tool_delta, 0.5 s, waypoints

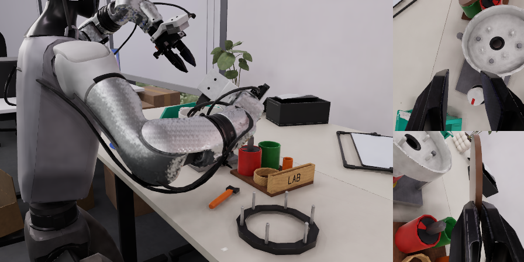R 94 152 698, 10 17 98, 59 -80 8, 5. L -21 86 860, 63 77 -10, -58 38 -72, 28. Camera 327, 0 29 96, 100 0 0

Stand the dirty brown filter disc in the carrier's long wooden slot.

R476507473464468554495 L500500500500500500501
